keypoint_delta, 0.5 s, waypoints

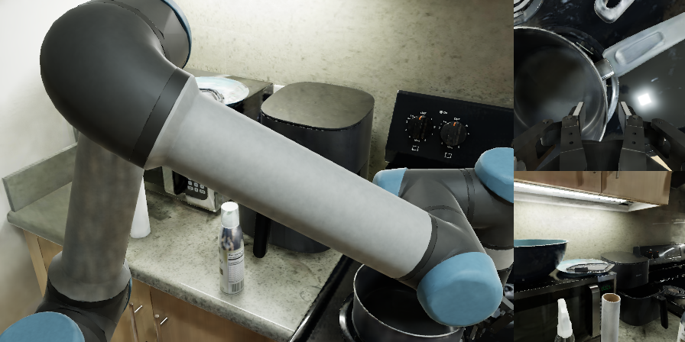R 318 557 535, 6 99 15, 66 7 -75, 40. Camera 648, 0 48 88, 100 0 0

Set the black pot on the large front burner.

R439391513543497508535489513
